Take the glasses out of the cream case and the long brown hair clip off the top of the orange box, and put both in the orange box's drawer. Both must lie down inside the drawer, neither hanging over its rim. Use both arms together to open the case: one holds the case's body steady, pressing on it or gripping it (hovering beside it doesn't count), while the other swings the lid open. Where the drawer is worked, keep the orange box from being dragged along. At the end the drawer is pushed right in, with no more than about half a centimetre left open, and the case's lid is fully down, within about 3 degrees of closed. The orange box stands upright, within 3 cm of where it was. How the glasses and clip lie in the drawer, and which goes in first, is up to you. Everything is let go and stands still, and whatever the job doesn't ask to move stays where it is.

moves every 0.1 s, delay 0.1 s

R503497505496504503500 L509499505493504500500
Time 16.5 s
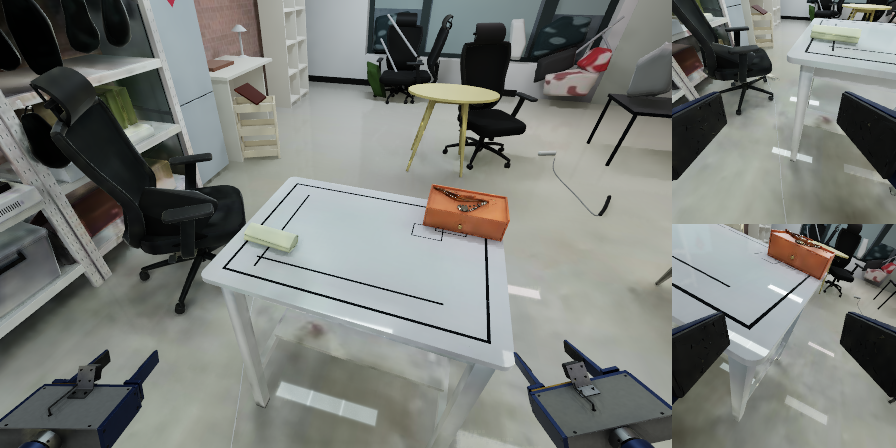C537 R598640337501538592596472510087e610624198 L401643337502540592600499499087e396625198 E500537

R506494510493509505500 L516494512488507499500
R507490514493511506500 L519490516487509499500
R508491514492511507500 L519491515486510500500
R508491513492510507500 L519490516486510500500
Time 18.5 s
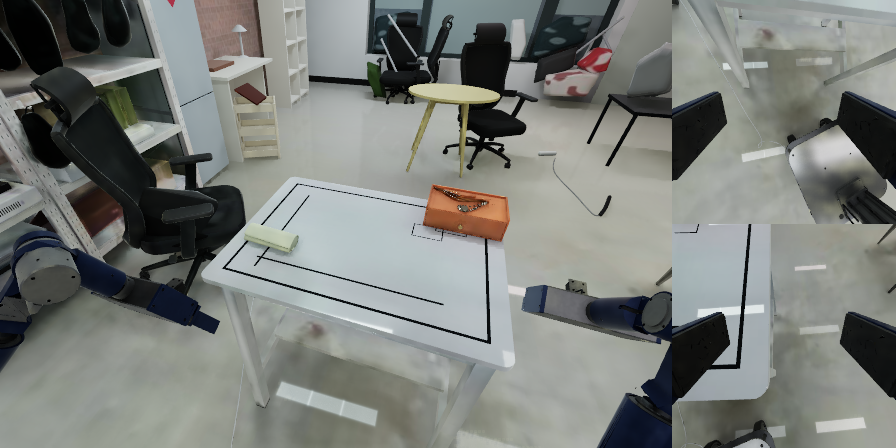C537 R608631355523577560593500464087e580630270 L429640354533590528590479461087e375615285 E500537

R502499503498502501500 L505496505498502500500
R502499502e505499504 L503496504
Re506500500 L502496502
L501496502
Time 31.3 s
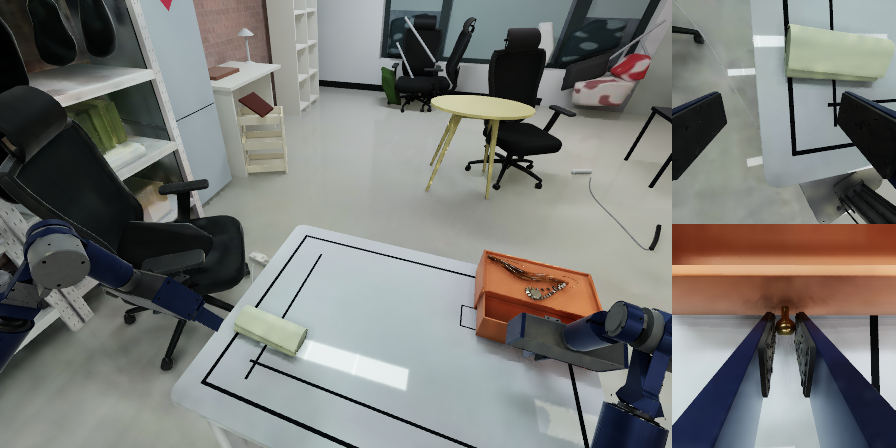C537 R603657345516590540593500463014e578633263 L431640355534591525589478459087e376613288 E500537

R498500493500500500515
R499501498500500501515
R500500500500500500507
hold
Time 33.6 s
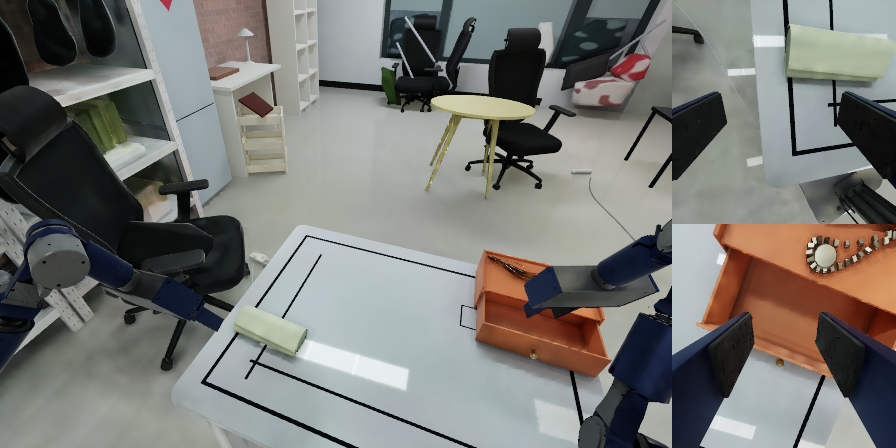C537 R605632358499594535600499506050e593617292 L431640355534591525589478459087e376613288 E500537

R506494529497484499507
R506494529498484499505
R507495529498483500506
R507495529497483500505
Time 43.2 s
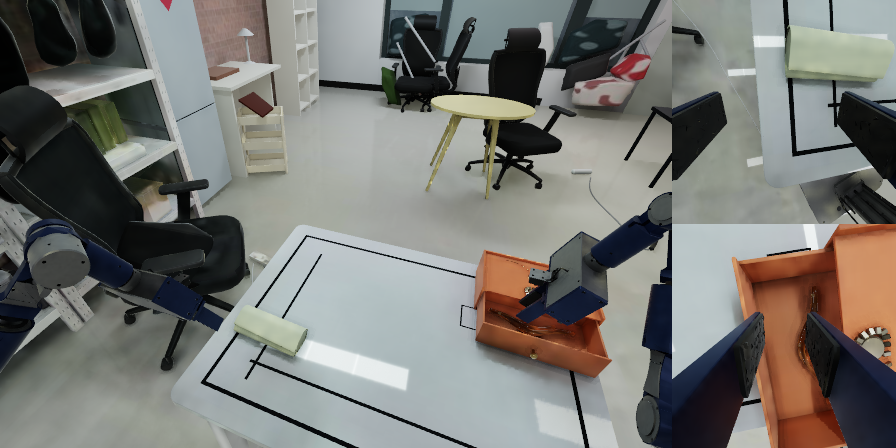C537 R595637358478595521551492586032e608614293 L430640355534591525589478460087e376613289 E500537

R465499497506498499505 L500501502
R465499498506498499505 L500502502
R465499498506498499500 L500502502
R465499498506498499505 L501502501499500500500
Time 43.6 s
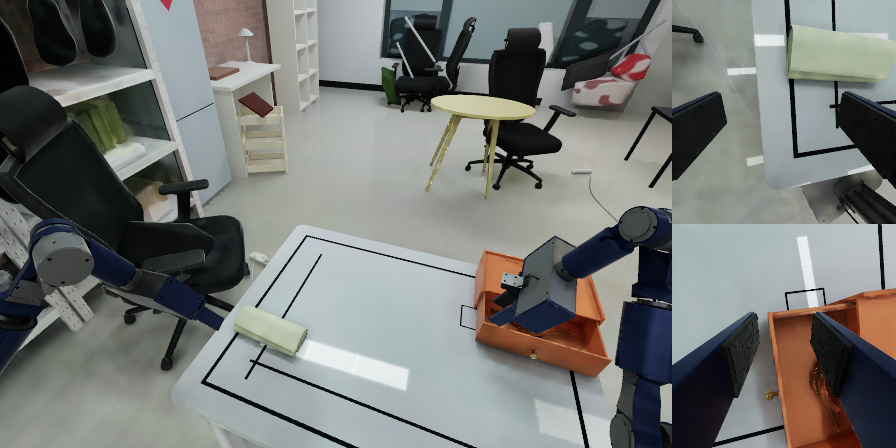C537 R580637357479593529548484586040e599618289 L431641356534591524589478460087e376613289 E500537

R465499498506498499500 L501502501
R465499497506498500506 L500501502
R465499497506498500505 L500501502
R465499498506498499505 L500502502499500500500
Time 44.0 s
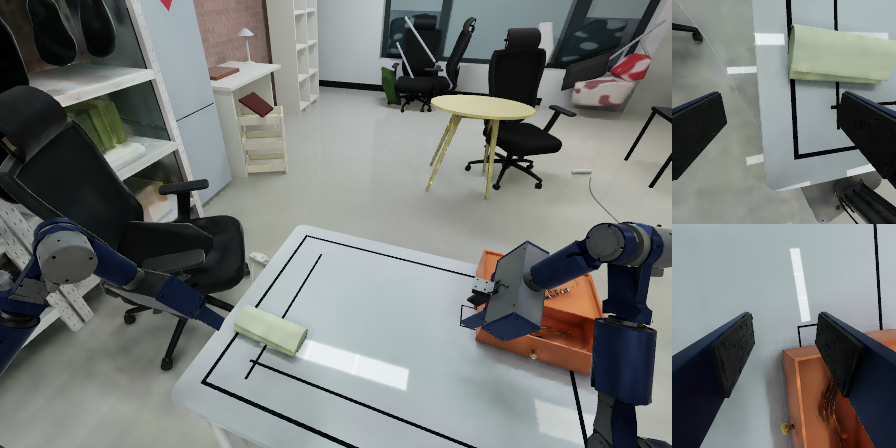C537 R566636356479591537546476586048e592622286 L431641357534591524589478460087e376613289 E500537

R465499498506498499500e488505492 L500502502
R466499498506498499505e489504492 L500502502
R466499498506498499500 L500502502
R465499497506498499506 L500501502499500501500
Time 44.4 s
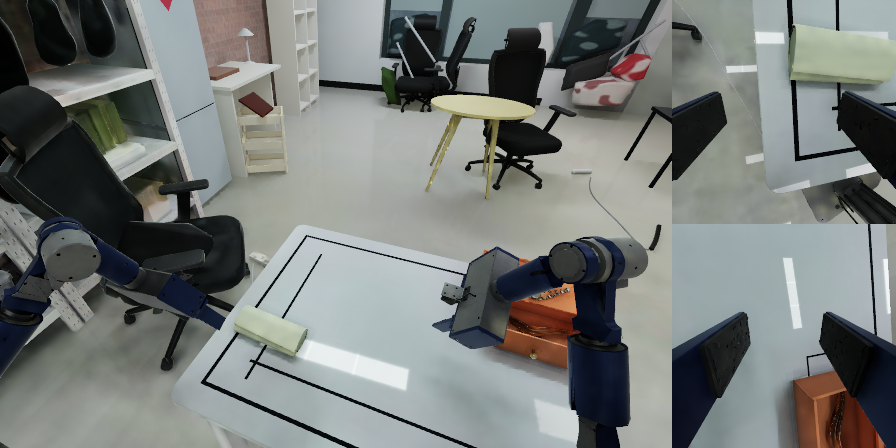C537 R551636356480587544543467584055e586624282 L431642357534591523589477460087e377613290 E500537

R465498497506498499505 L500501501
R465498498506498500505 L500501502
R465499498506498500500 L500502502
R466499497506498499505 L500502501
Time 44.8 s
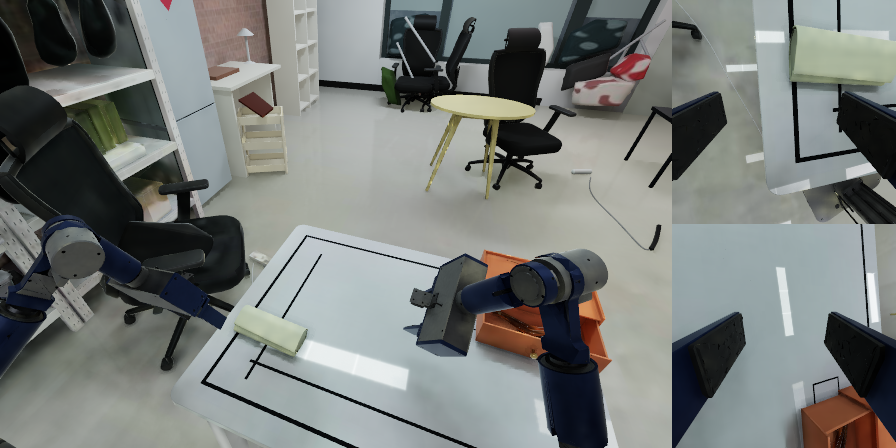C537 R537635355479583552541459582062e579625278 L431642358533592522589477460087e377612290 E500537

R466498497506498499500 L500502501
R465498498506498499506 L500502502
R465499498506498499500 L501502502499501500500
R465499498506498499505 L501502502
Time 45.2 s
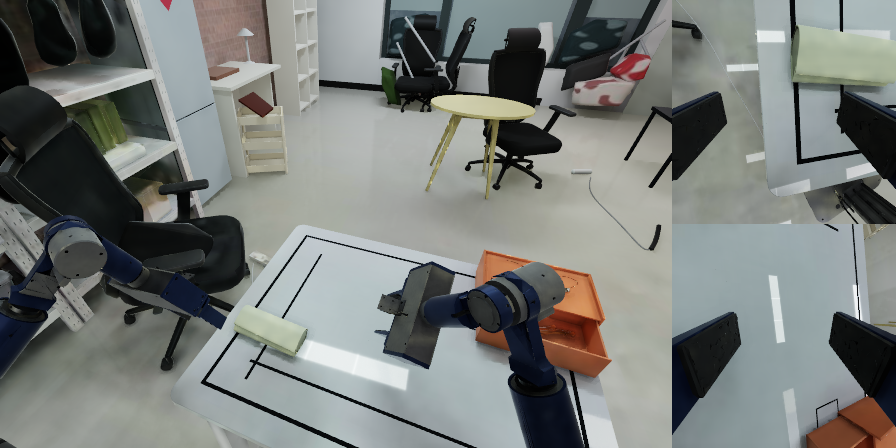C537 R524635354479579557538452579069e574625275 L431643358533592522589477460087e377612290 E500537

R465499497506498499500 L500502502
R465498497506498499505 L500502501
R466498498506498499500 L500502502
R465498498506498500506 L500502502499500500500
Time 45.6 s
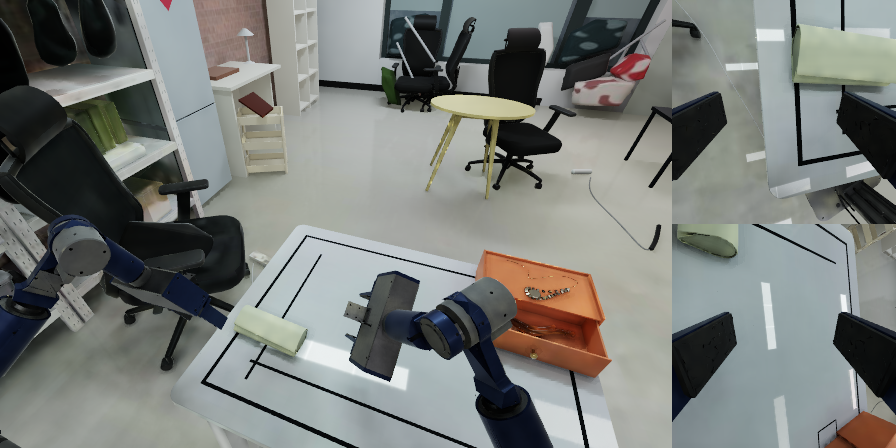C537 R508634353479573564535444575077e567625273 L431644359533592521589477460087e377612291 E500537

R465498497506498500500 L500501502
R466500497506497499505 L500501502
R466501498506498499500 L500502501
R467504498504499499500 L500502501499500501500
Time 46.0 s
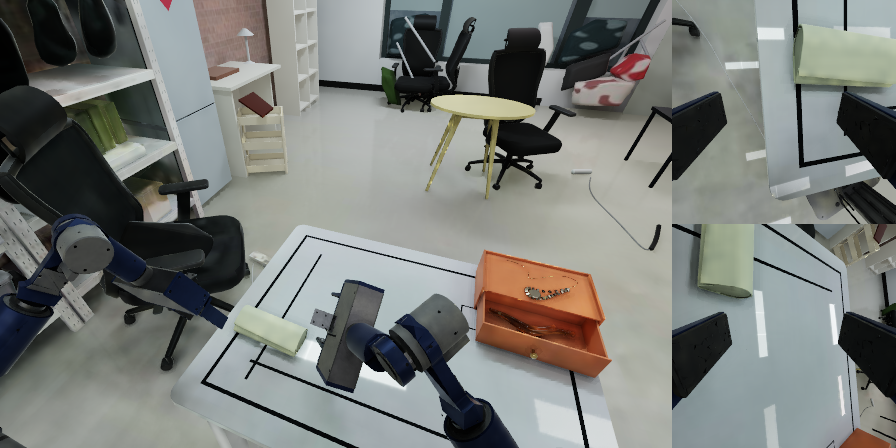C537 R493634352478568570532437571084e562623271 L431644360533592520589477460087e378612292 E500537

R467507497503499499500 L500502502
R470509498 L501501502
R475509498 L500501501
R481508498 L500501501
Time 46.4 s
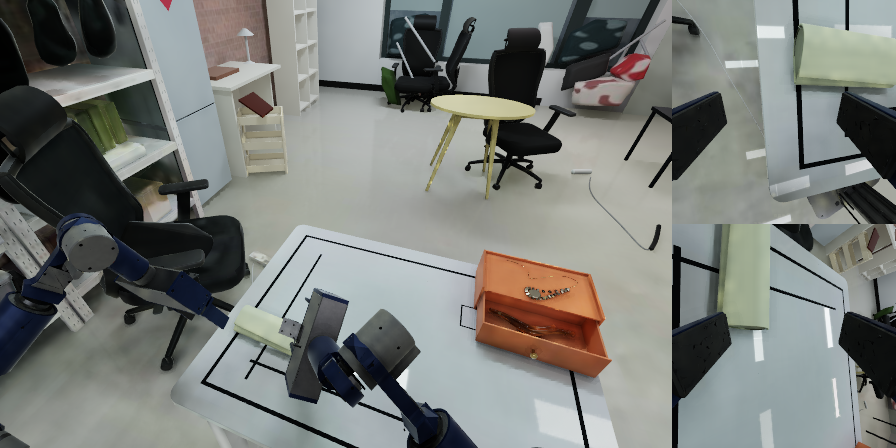C537 R481638352478566572531435570084e556621269 L431645360532593519589477460087e378611292 E500537

R489504499
R491503499
R491505499 L500501501
R491505499
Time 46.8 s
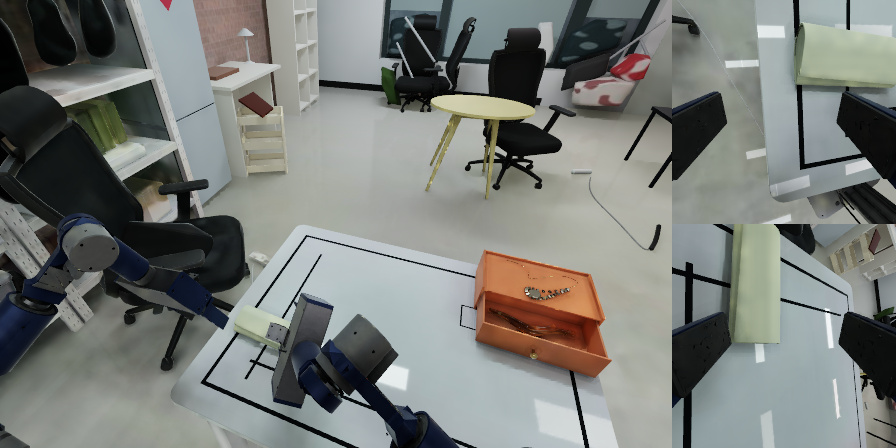C537 R476640351478566572531435570084e553620269 L431646360532593519589477460087e378611292 E500537

R492503500
R494502500
R495502500
R495502499 L500501501
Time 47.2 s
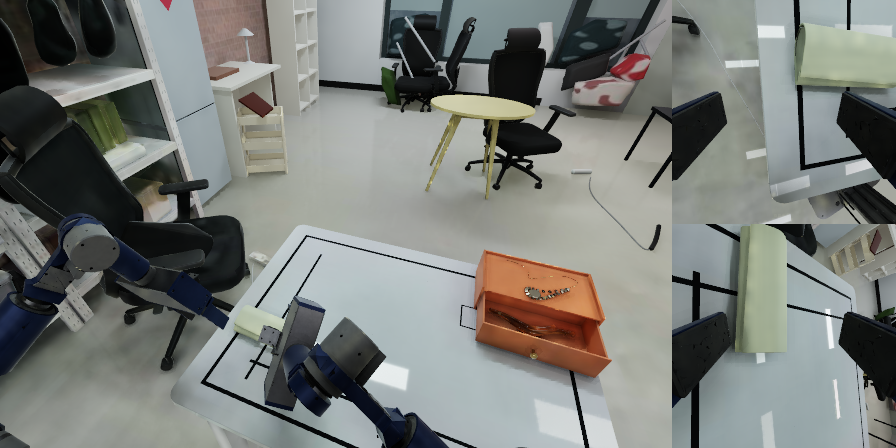C537 R474642351478566571531436570084e551619269 L431646360532593519589477460087e378611292 E500537

R495502499
R496502500
R497502500
R498501500
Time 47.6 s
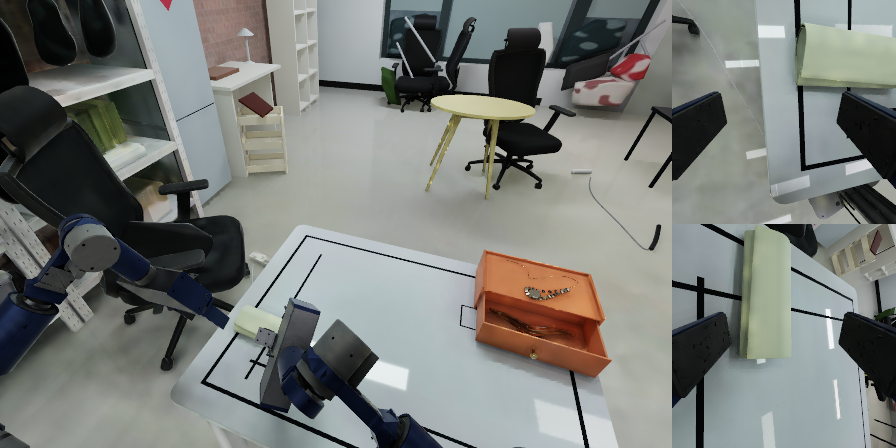C537 R472642351478566571531436570084e550618268 L431646360532593519589477460087e378611292 E500537

hold
hold
hold
R499507501 L501509503501500507500
R499513502 L502519507502501515500
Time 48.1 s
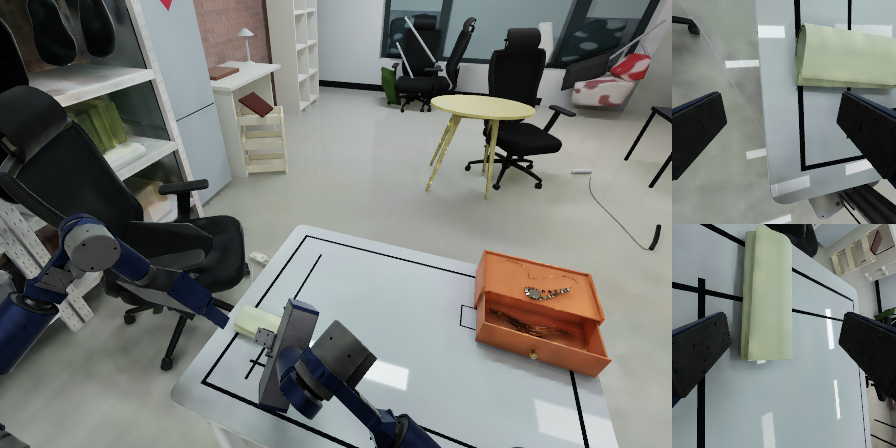C537 R472643351477566571531435570084e550618268 L431647361530593520589479460087e379611292 E500537

R500513503 L503520507502501515500
R501510503 L502516506502500511500
R501507503 L502512504502500508500
R501505503 L502510503501500504500
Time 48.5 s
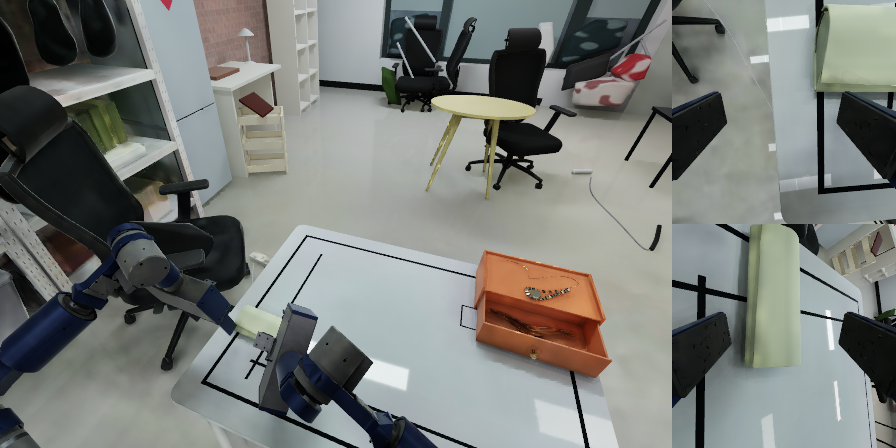C537 R471647352477566572531435569084e551619268 L432655363512597523591499459087e384611295 E500537

R501505503 L501509502
R501504503 L500508502
R501503503 L500506501
R501502502 L501504500
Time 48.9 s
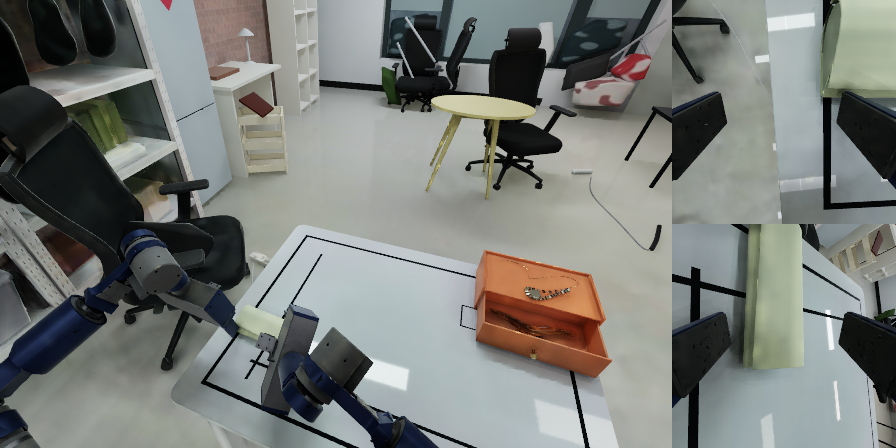C537 R472649353477566572531435569084e551619268 L432657365511597523591500459087e385612295 E500537

L501504500
L500505501
L500505500
L500505500
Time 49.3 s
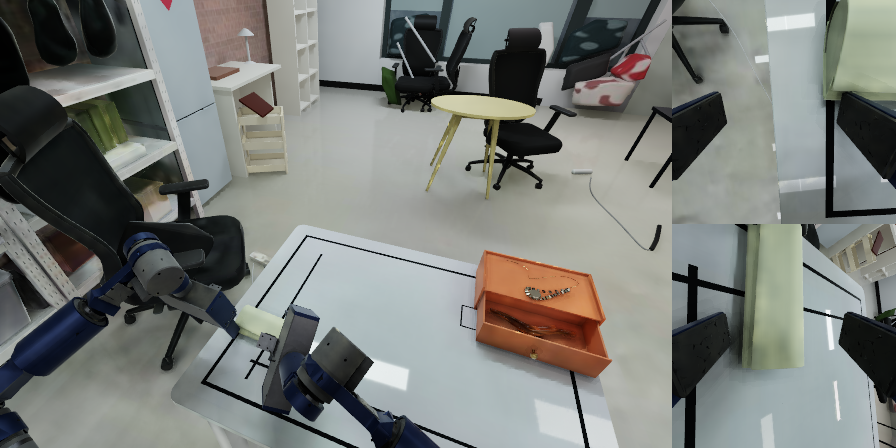C537 R472649353477566572531435569084e551619268 L432659365511597523591500459087e385612295 E500537

L500503500
hold
hold
hold
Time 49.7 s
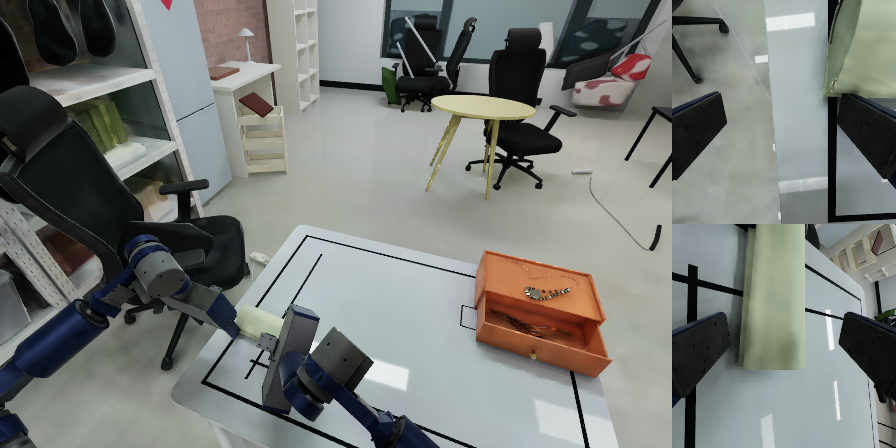C537 R472649353477566572531435569084e551619269 L432660365511597523591500459087e385612295 E500537

R504500506500502500500
R508500511500504500500
R506496507
R502491502
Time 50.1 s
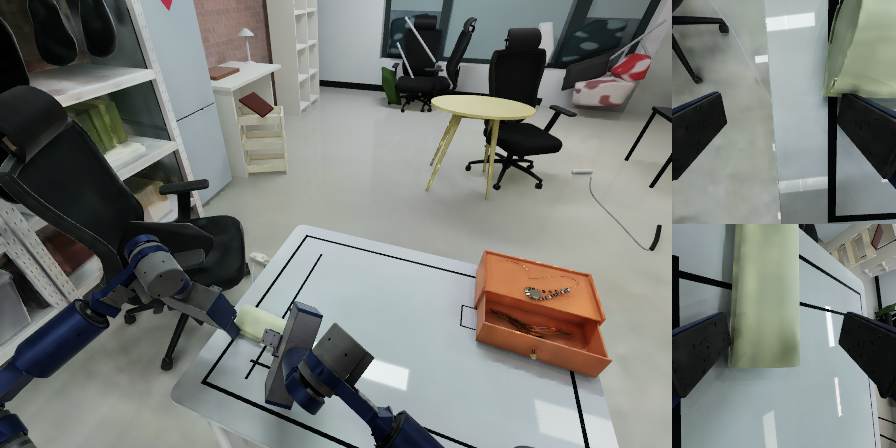C537 R474650356480566572533435569084e551618270 L432660365511597523591500459087e385612294 E500537

R501487503
R502485505
R503484508
R505484510
